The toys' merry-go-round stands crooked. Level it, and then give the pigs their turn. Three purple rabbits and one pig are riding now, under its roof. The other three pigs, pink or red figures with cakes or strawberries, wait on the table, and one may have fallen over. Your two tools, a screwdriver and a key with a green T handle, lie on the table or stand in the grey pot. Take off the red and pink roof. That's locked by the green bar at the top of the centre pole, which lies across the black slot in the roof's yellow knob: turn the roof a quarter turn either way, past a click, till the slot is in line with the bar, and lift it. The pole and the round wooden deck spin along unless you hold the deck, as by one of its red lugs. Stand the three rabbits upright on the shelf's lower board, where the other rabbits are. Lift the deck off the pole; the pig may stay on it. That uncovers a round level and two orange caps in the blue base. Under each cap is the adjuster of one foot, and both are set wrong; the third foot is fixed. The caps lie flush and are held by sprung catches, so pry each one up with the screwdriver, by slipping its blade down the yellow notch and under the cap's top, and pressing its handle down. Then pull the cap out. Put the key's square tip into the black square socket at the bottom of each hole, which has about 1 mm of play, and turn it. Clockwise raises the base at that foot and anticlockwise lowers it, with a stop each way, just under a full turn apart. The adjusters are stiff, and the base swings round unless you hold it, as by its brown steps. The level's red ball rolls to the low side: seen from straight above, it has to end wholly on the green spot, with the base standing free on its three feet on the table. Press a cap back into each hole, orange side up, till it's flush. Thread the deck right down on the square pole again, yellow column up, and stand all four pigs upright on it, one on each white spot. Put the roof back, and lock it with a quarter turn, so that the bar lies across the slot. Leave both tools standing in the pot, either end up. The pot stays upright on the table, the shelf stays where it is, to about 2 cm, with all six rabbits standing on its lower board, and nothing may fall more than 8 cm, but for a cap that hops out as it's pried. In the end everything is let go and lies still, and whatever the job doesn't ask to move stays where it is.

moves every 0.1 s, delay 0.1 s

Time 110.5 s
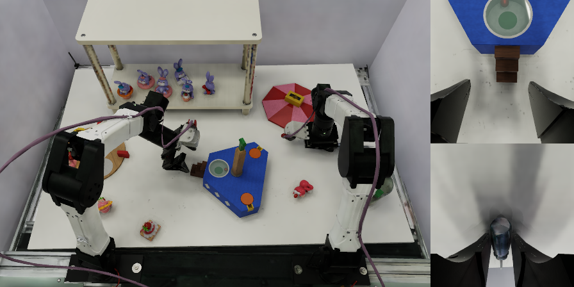C558 R593736394512599502505497600024 L481717373578561485480501402075

L504497496497501498500
L503498497
L502499497
hold
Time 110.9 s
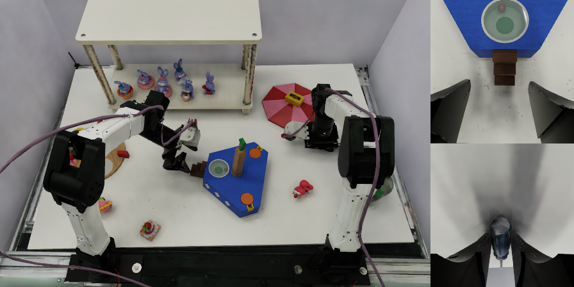C558 R593736394512599502505497600024 L482717372579559482479499402075

hold
hold
hold
R499488497499501501490 L506508502501499500500
R497476493497502502490 L513516504503498499500
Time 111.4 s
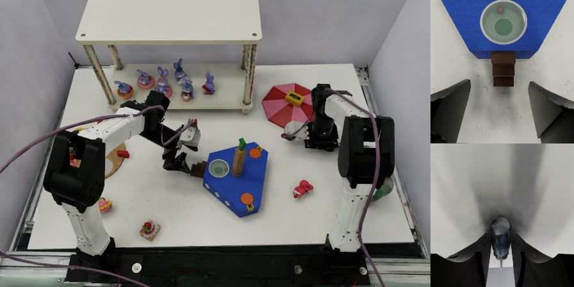C558 R593736394512599502505497600024 L483717371579559482479499402075

R488467494500505509490 L518525500502499499500
R479461497503509515490 L518533496500499500500
R466456497508514526490 L513532495498499501500
R456449498511519534490 L508528495498499502500
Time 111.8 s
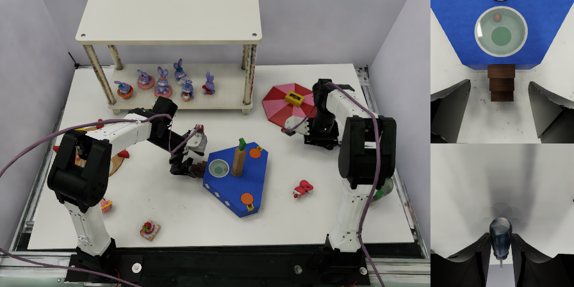C558 R589730393503600501511499599024 L489723369579558480477499403075

R452441501514522541490 L502518498
R450437504515523544490 L499512500
R449437508515522546490 L498508501
R449437510515522547490 L497508501
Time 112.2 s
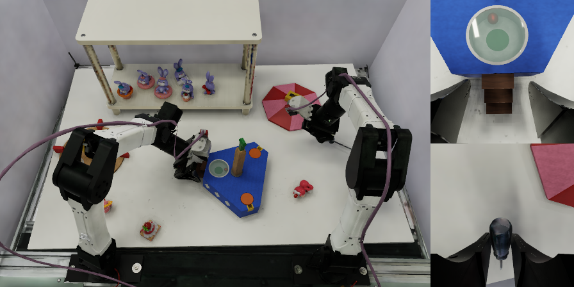C558 R578714394470594517535494594024 L490726369579558480477498403075

R450440513514521548490 L497508500
R451442515514520548490 L497508499
R455447515512519548490 L497508499500498502460
R458448516510517548490 L497505501501498502460
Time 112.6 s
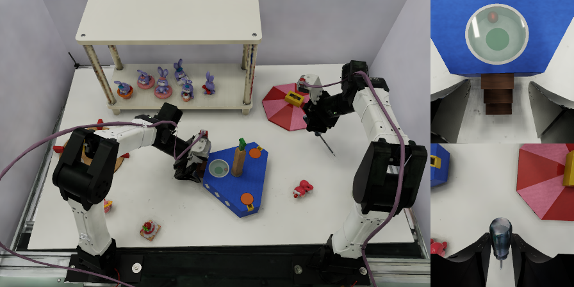C558 R567701397443574537557503582024 L490727368579558480478497403064

R465449518509514544490 L498503502501499502460
R471449518509512541490 L499501503501499501482
R476449517509509537490 L499500501501500501487
R480450514508508534490 L499500501500500501488
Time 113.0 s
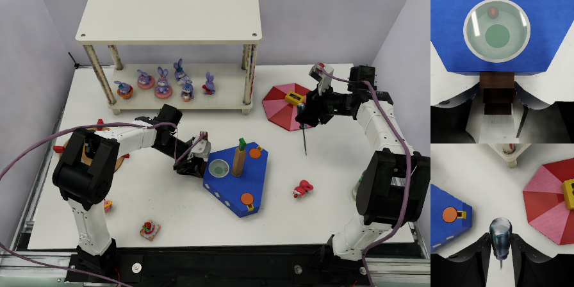C558 R560693400429549550567525570024 L489728368579558481478497402032

R483450513508506531490 L499500501500500501488
R485452511508505528490
R486455507508503526490
R486457504508502524490
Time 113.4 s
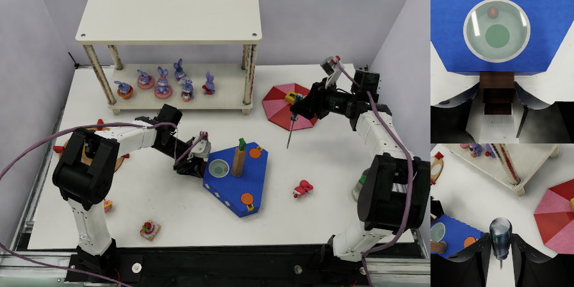C558 R557686404424530558565543563024 L489728368579558481478497402032

R487460501508502522490
R486461498508502521490
R485464494509501519490
R484466491509501519490
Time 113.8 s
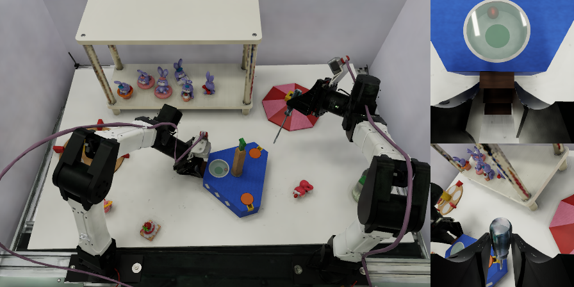C558 R554683405424515563559557557024 L489728368579558481478497402032

R485476489509500515490
R484485488509499512490
R487495490508499507490
R491501493506499503490
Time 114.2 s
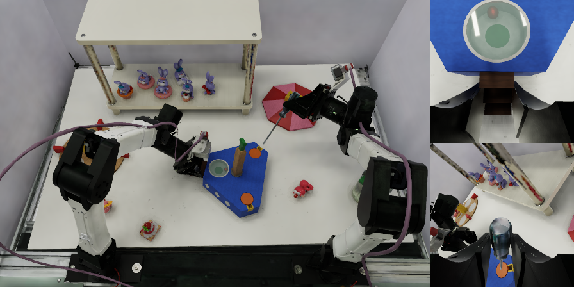C558 R551683402423505564551566555024 L489728368579559481478498402032

R495498497507499500490
R497496499507499499490
R497496500506499499490
R497497500506499499490
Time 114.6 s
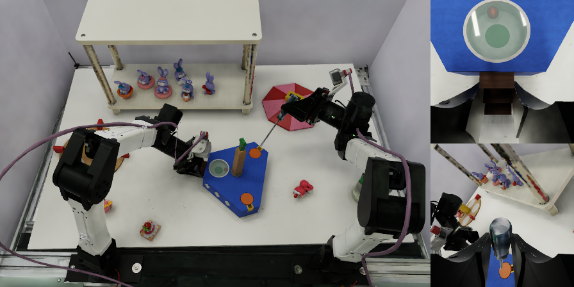C558 R551683401423504564550566556024 L489728368578559481478498402032

R497497500505499499490
R497497500505499499490
R497498500504499499490
R497499499503499500490
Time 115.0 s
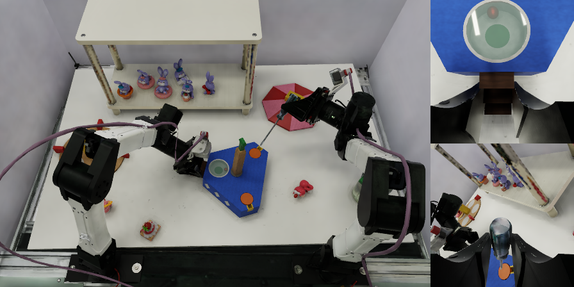C558 R550683401423502564550564558024 L489728368578559481478498402032

hold
hold
hold
hold
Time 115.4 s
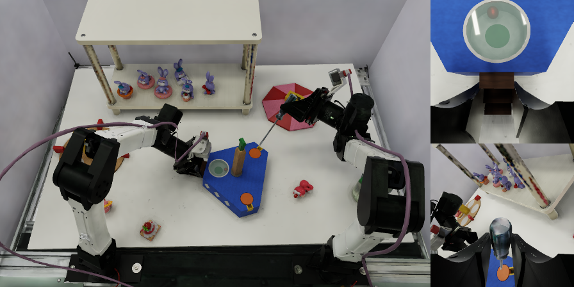C558 R550683401423501564550562560024 L489728368578559481478498402032

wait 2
R501503502
R501506504498501500490
R502509506
R503510506497501500490
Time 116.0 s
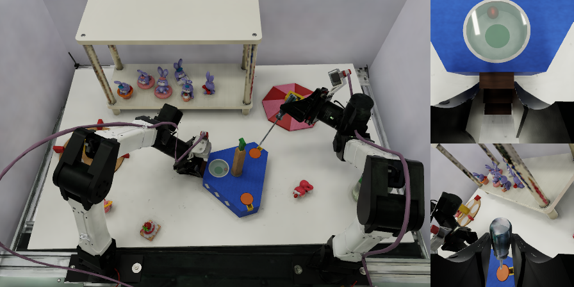C558 R550684401423502564550564559024 L489728368578559481478498402032

R503509507497500500490
R503508508497501500490
R504506508
R504504509499501500490
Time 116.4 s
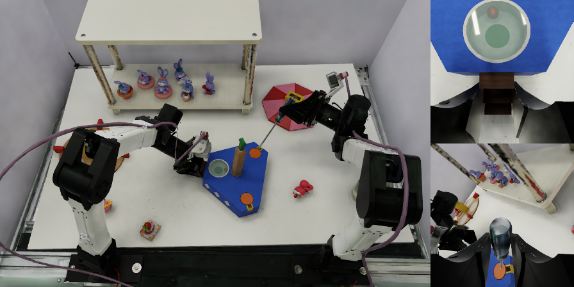C558 R550689402423505563550567556024 L489728368578559481478498402032

R504500508
R504496507
R504492507
R504490506503501499490
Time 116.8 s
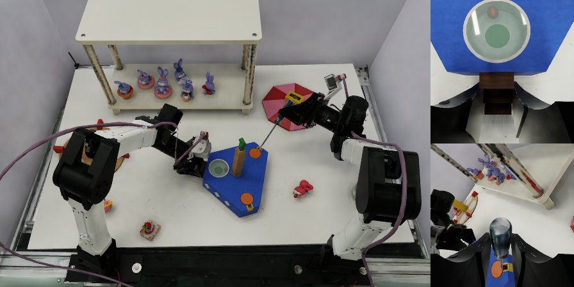C558 R550691403423506563549568554024 L489728368578559481478498402032

R504490506503501499490
R504490506503501499490
R504492505
R503496503
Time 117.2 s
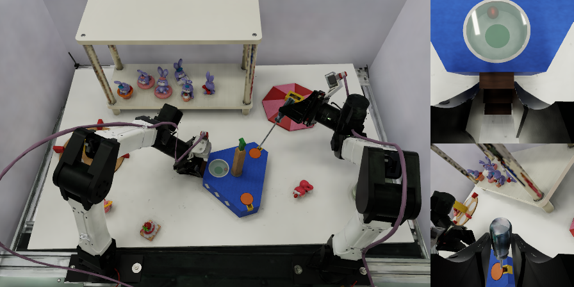C558 R550689404423504563550567556024 L489728368578559481478498402032

hold
hold
hold
hold
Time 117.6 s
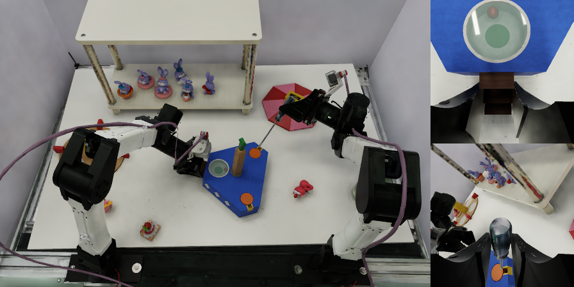C558 R550689404423505563550567555024 L489728368578559481478498402032

hold
hold
hold
R503499500500501500490
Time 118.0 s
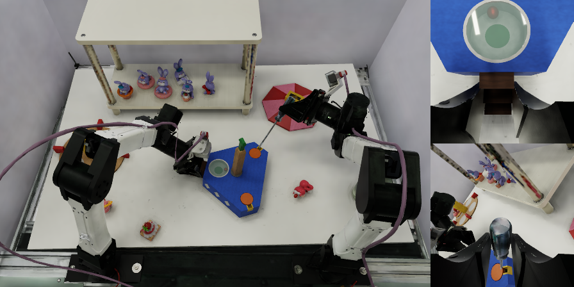C558 R550689404423505563550567555024 L489728368578559481478498402032

R505499500
R505499500
R504498500
R502498499
R501498499
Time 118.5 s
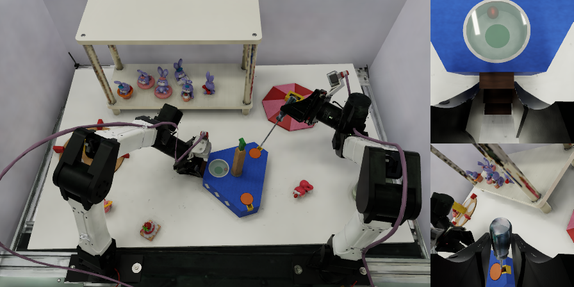C558 R551690404423505564550567554024 L489728368578559481478498402032

R501498499
R501498499
R501498499
R501498499
hold
R500498499
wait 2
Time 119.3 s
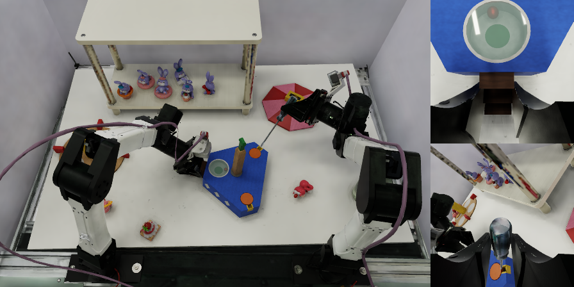C558 R552689404424505564551567554024 L489728368578559481478498402032

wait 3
R500504500
R500508501498500501490
R500512501497500501490
R500515502496500501490
R500518502495500501490
R500521503494500501490
R500520503494500501490
R500518502495500501490
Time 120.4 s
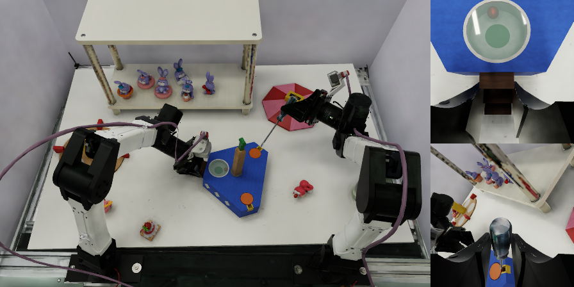C558 R552691405424506564550568553024 L489728368578559481478497402032

R500515502496500501490
R500514502496500501490
R500514501496500501490
R500513501497500501490
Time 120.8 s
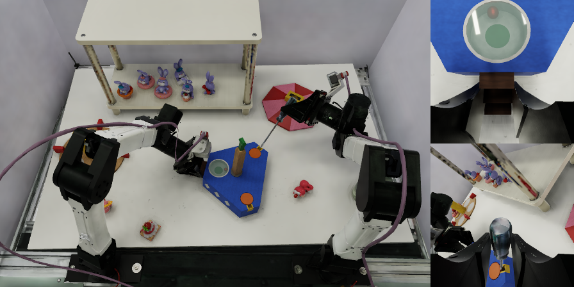C558 R552691405424506564550568553024 L489728368578559481478497402032

R500511501
R500507500
R500503500
hold
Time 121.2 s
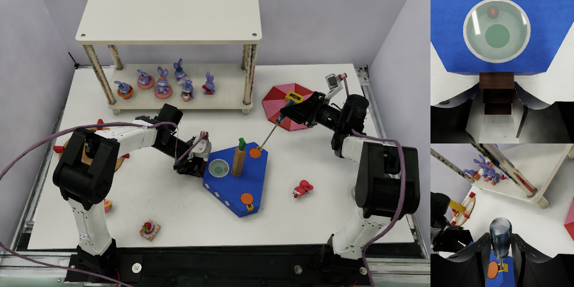C558 R552694405423507564550570551024 L489728368578559481478497402032

hold
hold
R500502499
R500502500
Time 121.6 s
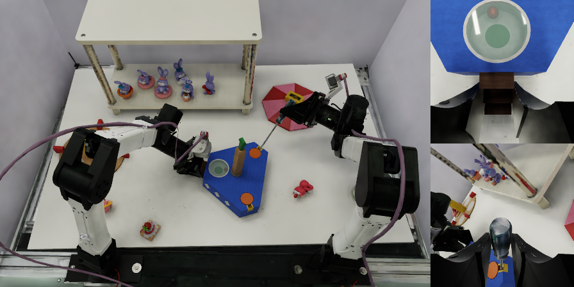C558 R552694405423507564549570552024 L489728368578559481478497402032

R500502500
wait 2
R499503500499500500490
R498506500498500500490
R496508500497499500490
R495510500497499500490
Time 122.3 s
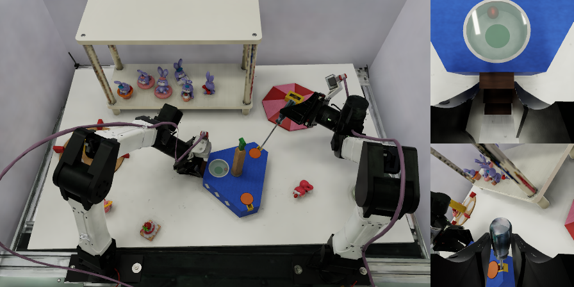C558 R552694405423507564549570551024 L489728368578559481478497402032

R495511499497499500490
R494511499497498499490
R495509498
R495508499
